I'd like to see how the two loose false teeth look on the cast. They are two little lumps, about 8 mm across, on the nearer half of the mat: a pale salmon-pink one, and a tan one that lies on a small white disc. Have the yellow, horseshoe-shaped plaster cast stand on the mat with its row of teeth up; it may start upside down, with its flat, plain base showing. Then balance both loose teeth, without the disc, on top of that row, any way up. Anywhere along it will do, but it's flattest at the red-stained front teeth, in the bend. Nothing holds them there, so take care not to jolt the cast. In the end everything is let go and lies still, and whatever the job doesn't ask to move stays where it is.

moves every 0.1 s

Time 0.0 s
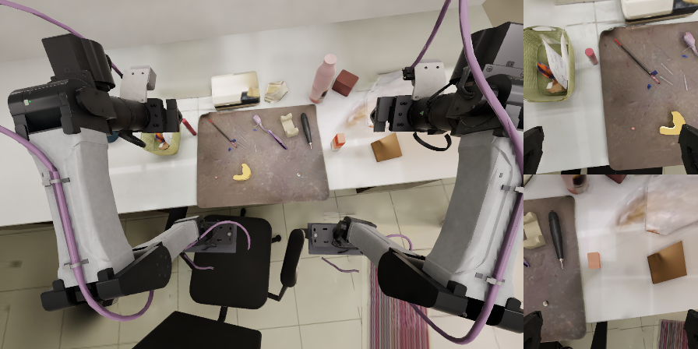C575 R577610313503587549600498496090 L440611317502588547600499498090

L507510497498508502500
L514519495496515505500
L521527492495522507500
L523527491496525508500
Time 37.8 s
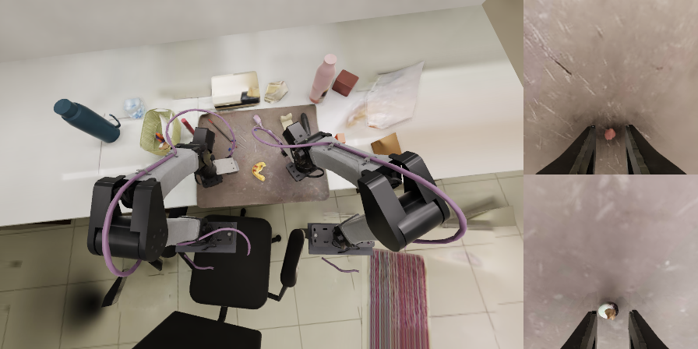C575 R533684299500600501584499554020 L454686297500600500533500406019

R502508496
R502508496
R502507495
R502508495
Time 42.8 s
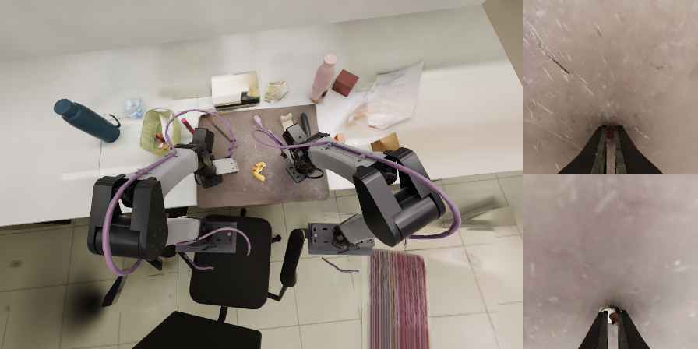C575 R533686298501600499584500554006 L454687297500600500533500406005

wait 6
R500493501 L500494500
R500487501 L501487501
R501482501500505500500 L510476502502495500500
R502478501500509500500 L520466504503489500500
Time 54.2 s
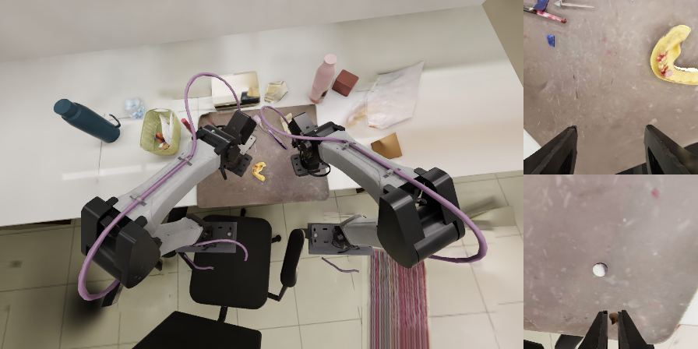C575 R536673298501600499597500523006 L477662303497599516586511451044

R473500504503505501500 L481467497500494495516
R462500506503508501500 L475460499501492494509
R470503505502507501500 L483466499502495495500
R471506504501510501500 L483466498502496494515
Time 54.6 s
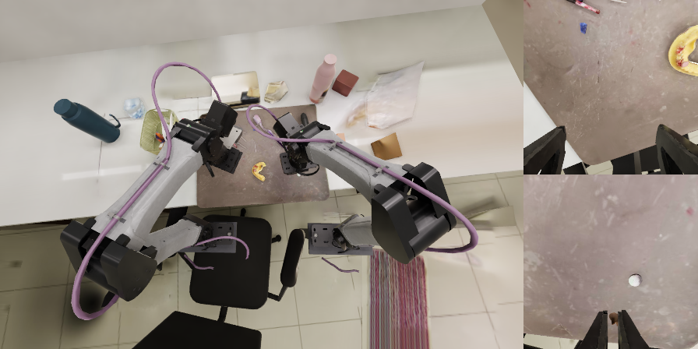C575 R526671300499600502598501518006 L470653303498599516591508459063

R469506504502511501500 L481467496500495494515
R460505505503511501500 L475461498501492494508
R470505505502508500500 L484467498502495495500
R471505506503510500500 L484467496502496494516
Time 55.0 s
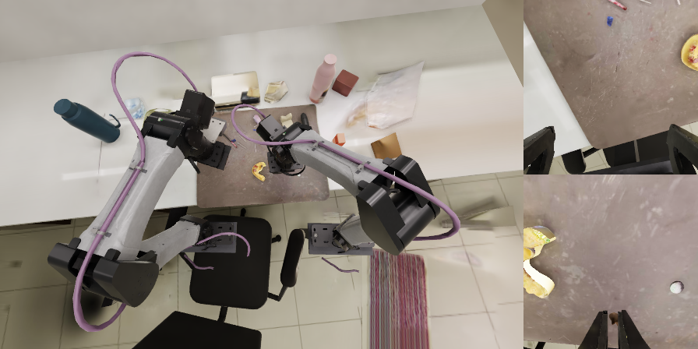C575 R515671301497600504599503510006 L462645303499599517595506468078

R470506506503511500500 L482467495501496494516
R463506507504511500500 L475460497502493493508
R472506505503508499500 L485467497503496494500
R475507506503509499500 L495479495502500495500
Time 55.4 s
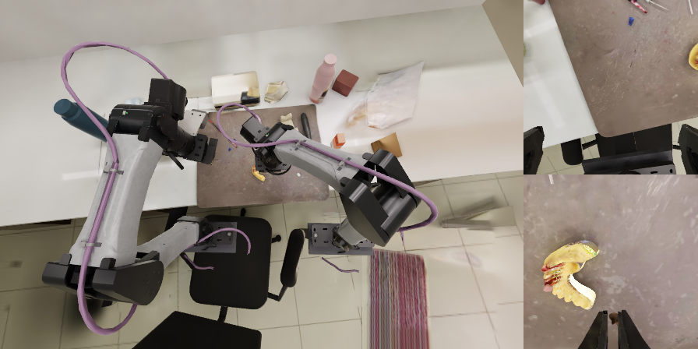C575 R505671302495600506600505502006 L454637304501598517597503478089

R477507506503509498500 L503489494501503496500
R475508506503508498500 L505491496501503497500
R477508504503507498500 L505491499502503497500
R483508504503507498500 L505491500503502497500
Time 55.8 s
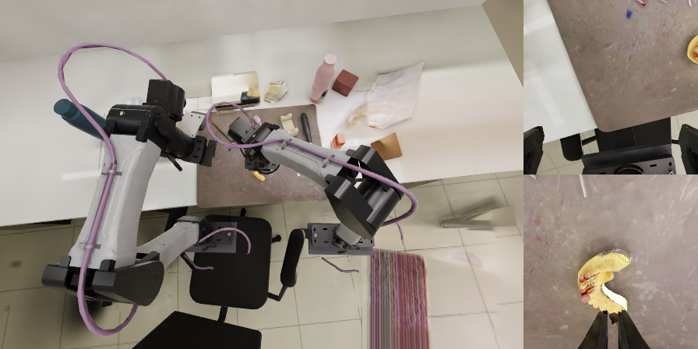C575 R497671304495599509600506495006 L454637302501599515597502477089

R490507504503505497500 L504491501503502497500
R492510503502504497500 L505490501503502497500
R494513503502503497500 L505491501503502497500
R495515502502502497500 L505491501504502497500
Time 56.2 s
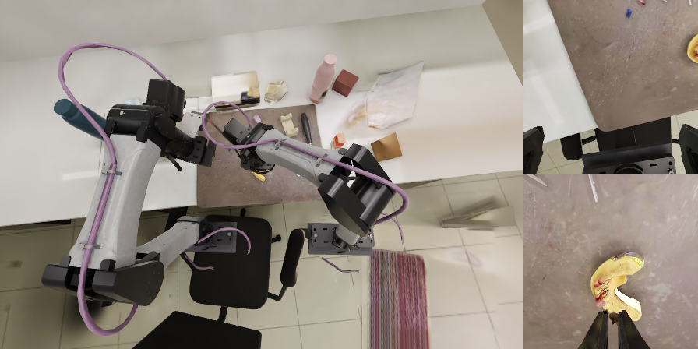C575 R494672305495599510599506491006 L454637302501599515597502477089

R494515502502502497500 L504490502504502497500
R493514503502501498500 L504490501504502497500
R493515503503501498500 L504490501504502497500
R494513503503501498500 L505490501504502497500
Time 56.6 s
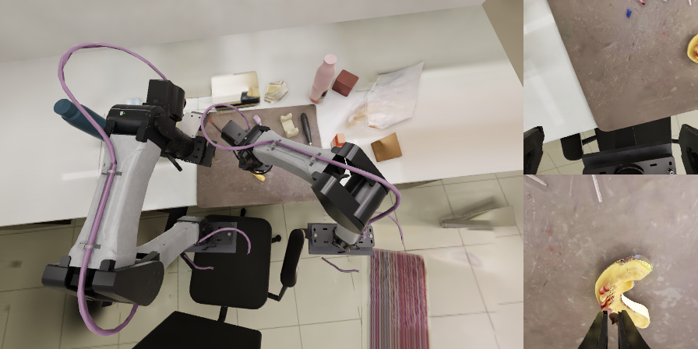C575 R493674305495599510599506489006 L454637302501599515597502476089

R496510502502500498500 L505490501504502497500
R498509502502500497500 L505491501504502497500
R500509502502500497500 L504491501504502497500
R500509502502500497500 L504490501504502497500
R500509501502500497500 L504490501504502497500
R500509501501499497500 L505490502504502497500
R500509501501499497500 L505490501504502497500
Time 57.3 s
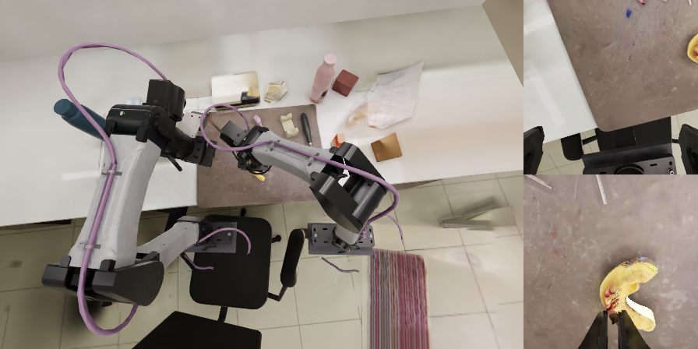C575 R492675305495599511599507488006 L454637302501599515597502476089

R500509501501499497500 L505490501504502497500
R500509501501499497500 L504490501504501497500
R500508501501499497500 L504491502504501497500
R500508501501499497500 L504491502504501497500
R500507501501499497500 L504490501504502497500
R499505501 L504490501504502497500
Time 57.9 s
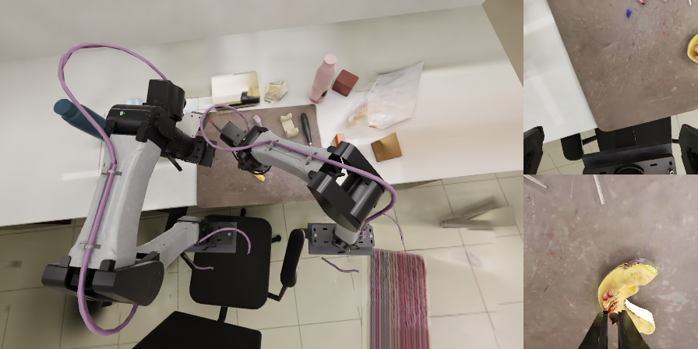C575 R492676305496599510599506488006 L454637302501599515597502476089

R499505501 L504490501504502497500
R500505500 L505490501504502497500
R500505500 L505490502504502497500
R501505500 L504491502503501497500
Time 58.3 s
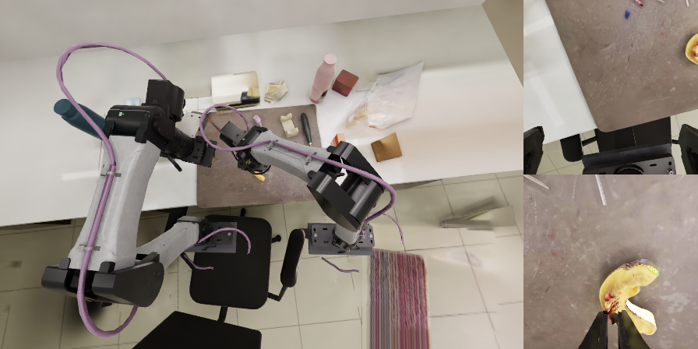C575 R492676305496599511599506488006 L454636302502599516597502476089

R500505500 L503492502503501498500
R500505500 L503493501503501498500
R501505500 L503493501502501498500
R500505500 L503493501502501498500
R501505500 L503493501502501498500
R501505500 L503493501502501498500
R501505500 L503494501502501498500
R500505500 L503494501503501498500
R499508500 L503494501503501498500
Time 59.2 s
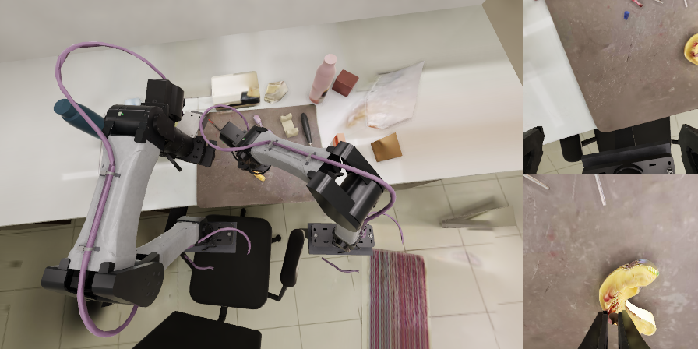C575 R492676305496599511599505488006 L454636302502599516597501476089

R498510499 L503494501503501498500
R498510499 L503494501502501498500
R498510500 L503494502502501498500
R499510500 L503494502
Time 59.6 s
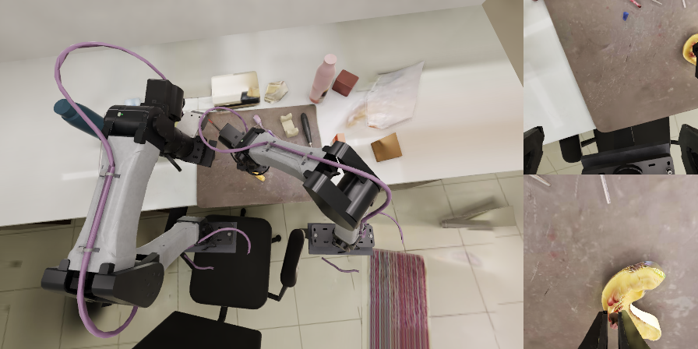C575 R491677305496599511599505489006 L454636302503599516597501476089

R501510500 L502494502
R502508499 L502495501
R503507498 L502496501
R503507498 L502496501
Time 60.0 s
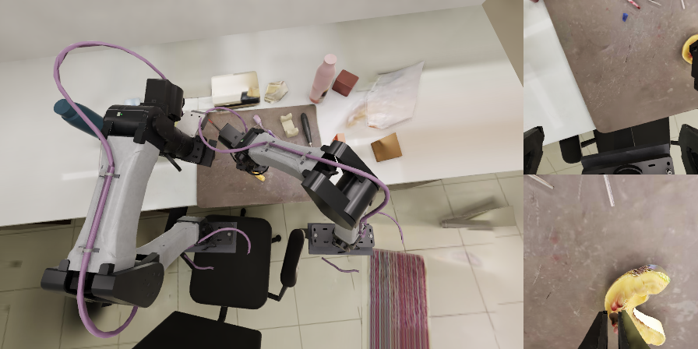C575 R491678306496599512599506489006 L454635302503599517597501476089

R503507498 L502496501
R504507497 L502496501
R504507497 L502496501
R504507497 L502496501
R504507497 L501496501
R504507497 L501497500
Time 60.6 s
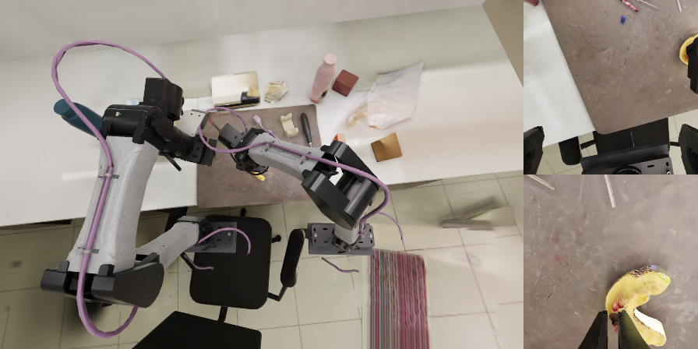C575 R490678306496599512599506489006 L455635303504598518597500475089

R504507497
R504506498
R502504499
hold
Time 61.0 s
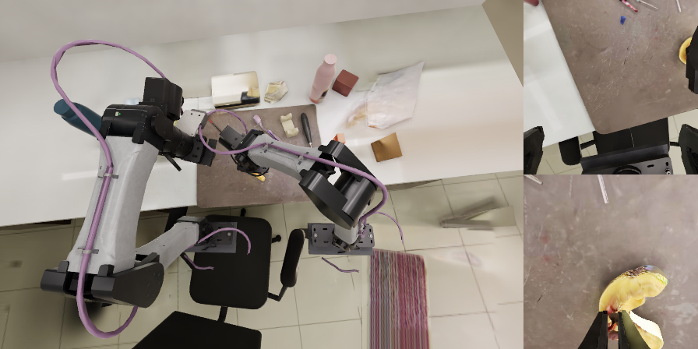C575 R491680305497599511599504489006 L455634303504598518597500475089

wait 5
R500500499
R499499499
R499499499500500500514
R500499499500500500510
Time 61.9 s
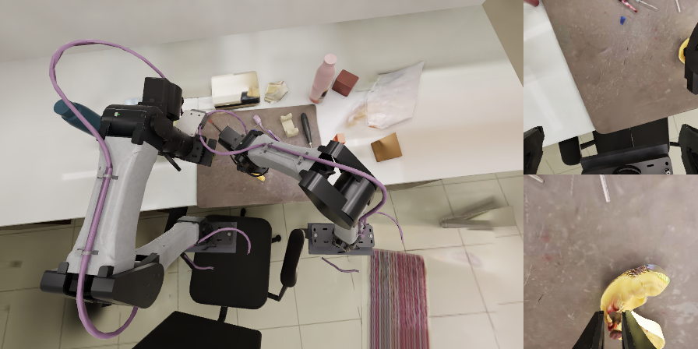C575 R491680305497599512599504489014 L455634302504598518597500475089

R500499500500500500505
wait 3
R501491500
R501482500
R514476499499499500516
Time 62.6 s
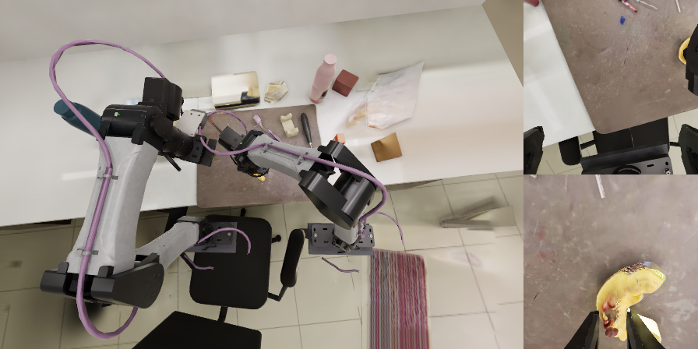C575 R492680304499599510599502489020 L455634302504598518597500475089

R525469499498499500516
R527468500499498501510
R535469499497497501520
R540474495495496500520
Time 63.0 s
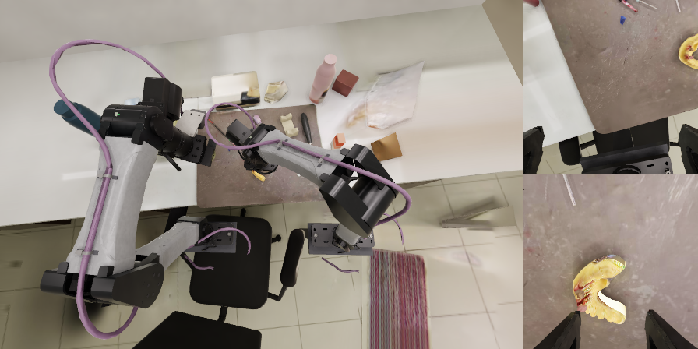C575 R500672304500599510599502489046 L455634302504598518597500475089

R540478493494495500511
R540477491494495500520
R538476491494494501520
R536477491494494501511
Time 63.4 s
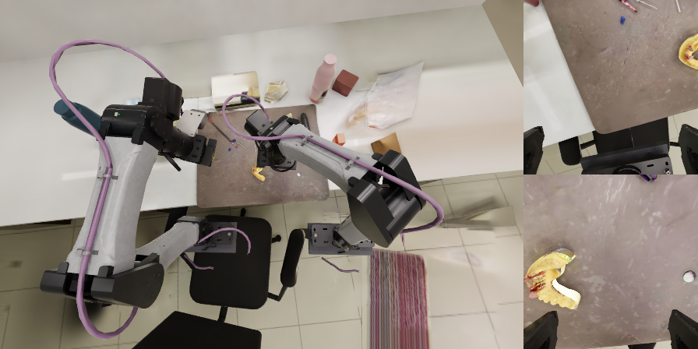C575 R512667304501600506600499490070 L455634302504598518597500475089

R525482492495495501500
R521485491496495501520
R518487491496495501520
R519486491496495502511
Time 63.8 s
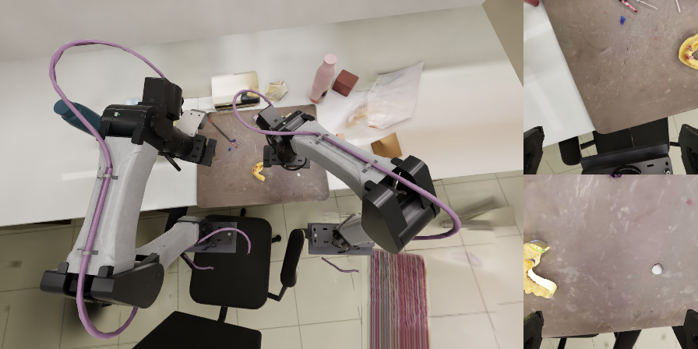C575 R519664303503600503600497493089 L455634302504598518597500475089

R517486494497496502500
R514487493497497502500
R511489493497497502500
R510490493497497503500
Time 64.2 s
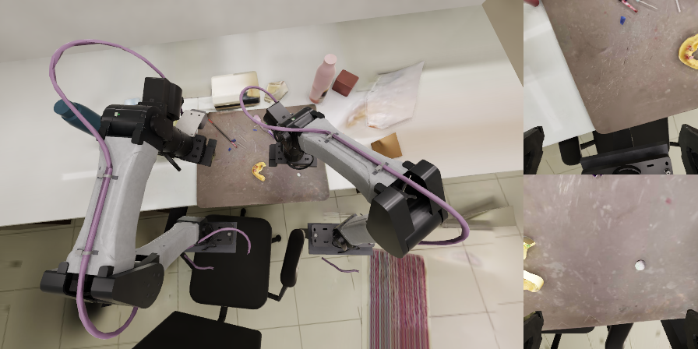C575 R523662302503600501600497495089 L455634302504598518597500475089

R510489494497498503500
R510489494498498503500
R508489494498498503500
R505490494499498503500
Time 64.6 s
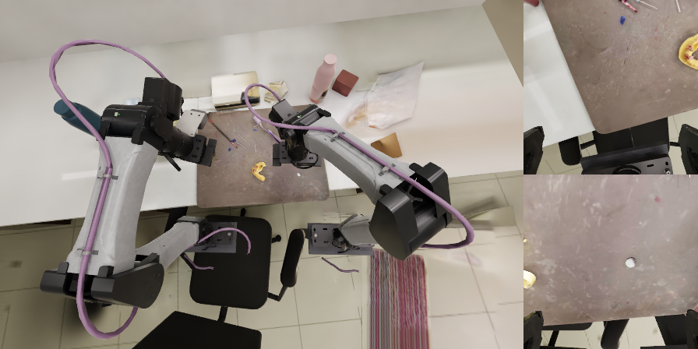C575 R526661302503600500600497495089 L455634302504598518597500475089

R503492495499498503500
R501493495499499503500
R501493496499499503500
R501493496499499503500
R501493496499499503500
R501493496499499503500
R501494496499499503500
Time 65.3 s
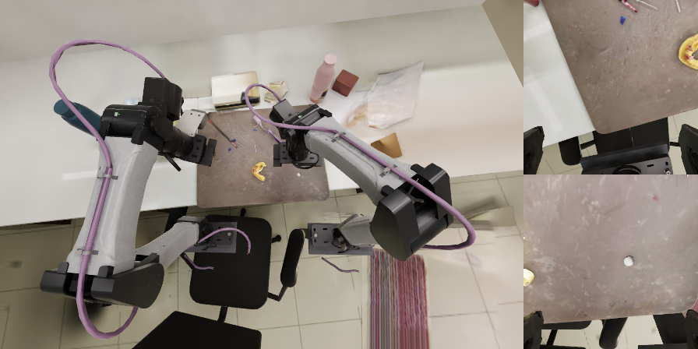C575 R526661302504600499600496496089 L455634302504598518597500475089

R501494496499499503500
R501494497499499503500
R500495497
R500495497
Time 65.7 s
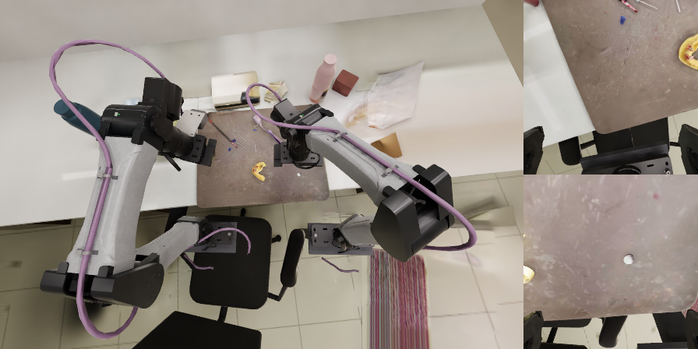C575 R526660301503600499600497497089 L455634302504598518597500475089

R500495497
R500495498
R500495498
R500496498
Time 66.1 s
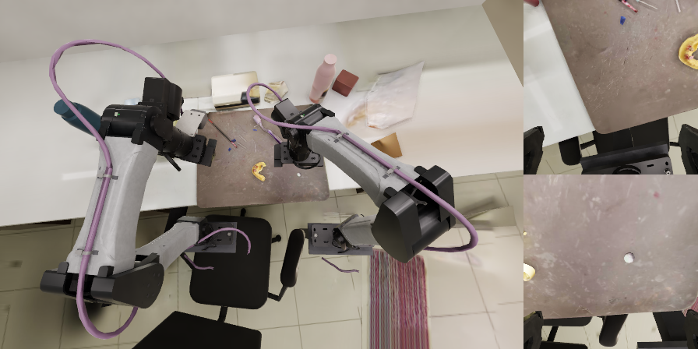C575 R526660301502600499600498497089 L455634302504598518597500475089

R500497499
R500497499
R500497499
R500497499
R500497499
R500497499
R500497499
R500498499
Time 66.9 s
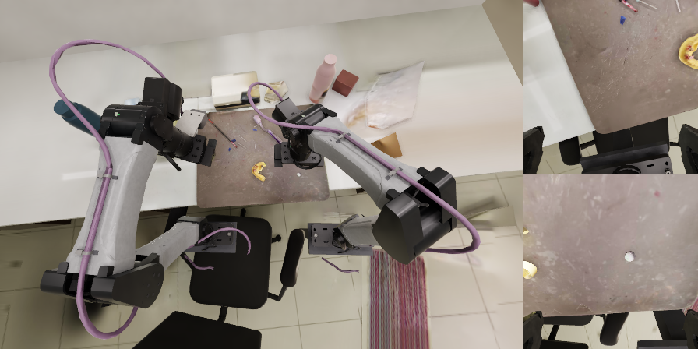C575 R526659301501600499600499497089 L455634302504598518597500475089

hold
hold
hold
hold
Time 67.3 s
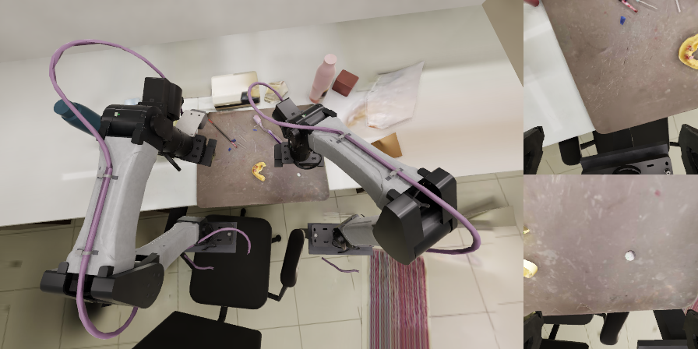C575 R526659301501600498600499497089 L455634302504598518597500475089

hold
hold
hold
hold
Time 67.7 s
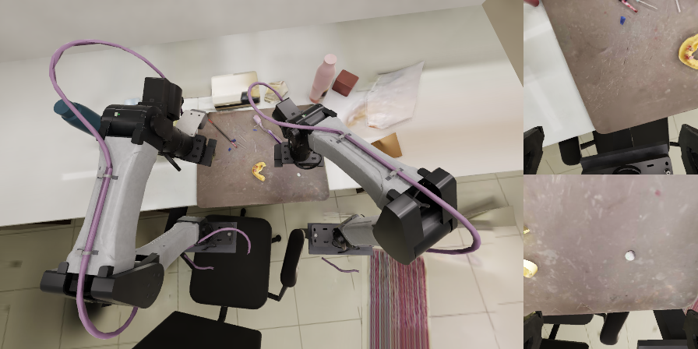C575 R526659301501600498600499497089 L455634302504598518597500475089

hold
hold
hold
hold
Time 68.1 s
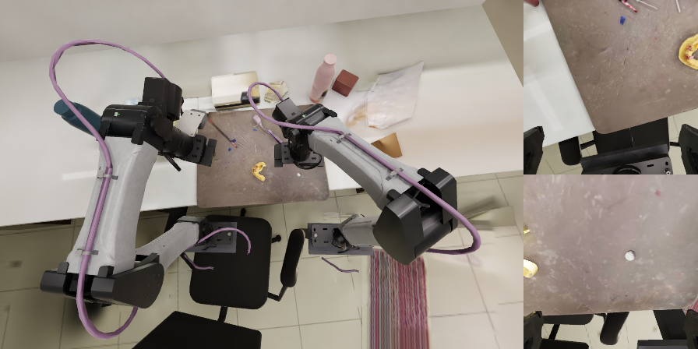C575 R526659301501600498600499497089 L455634302504598518597500475089

done
